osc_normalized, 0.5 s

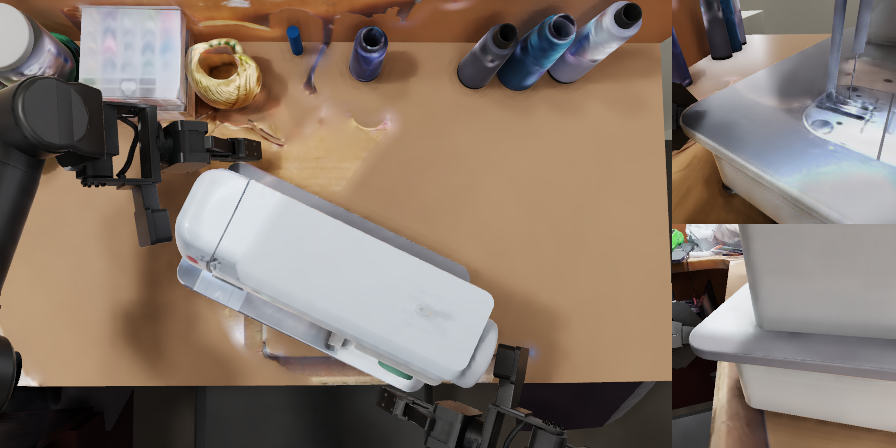R 115 -104 57, 24 78 -57, -18 -54 -82, 0. L 463 89 57, 7 -82 -57, -5 56 -82, 0. Camera 310 0 854, 6 -4 -100, -1 -100 4

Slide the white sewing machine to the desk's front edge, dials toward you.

[0.090, -0.067, 0.005, -0.020, -0.057, -0.008, 1.00, -0.148, 0.020, -0.052, 0.016, 0.061, -0.013, 1.00]
